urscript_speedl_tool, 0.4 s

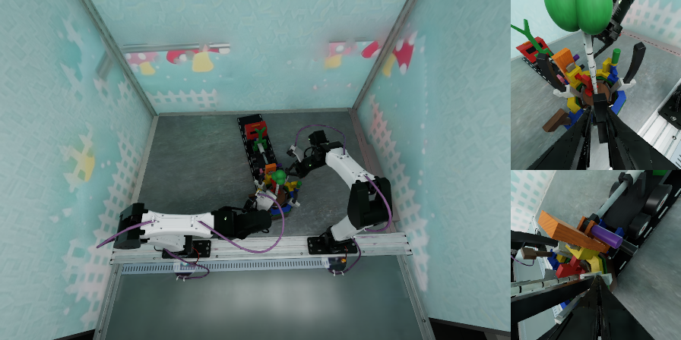R 133 826 435, -68 73 1, 54 49 69, 0. L 35 772 280, 50 54 68, 79 5 -61, 19. Camera 953, -1 88 48, 100 1 0

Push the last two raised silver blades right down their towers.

speedl(in_tool([-0.001, 0.001, -0.001, 0.00, 0.00, 0.01]), a=5) # right
rq_move(255) # right
speedl(in_tool([0.001, 0.000, 0.000, 0.01, 0.00, -0.01]), a=5) # left
rq_move(202) # left
